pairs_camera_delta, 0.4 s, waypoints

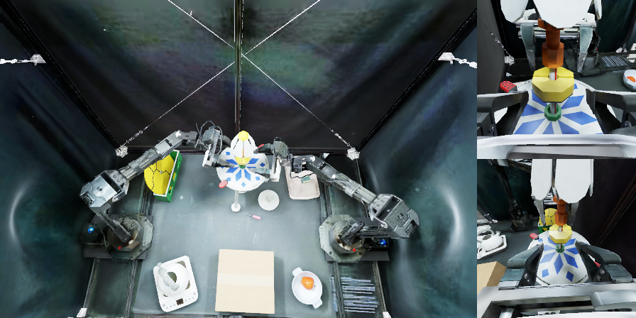R 57 7 1045, -95 -5 31, 18 -89 42, 67. L -19 -10 1046, 93 31 21, -19 88 -44, 66. Camera 1250, 1 -43 -90

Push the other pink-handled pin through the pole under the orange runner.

R: position x=+56 y=+23 z=+15 rotation rx=+0.2 ry=-1.6 rz=+4.0 grip=+1 | L: position x=-17 y=-11 z=-1 rotation rx=-2.2 ry=+7.8 rz=-2.6 grip=+1
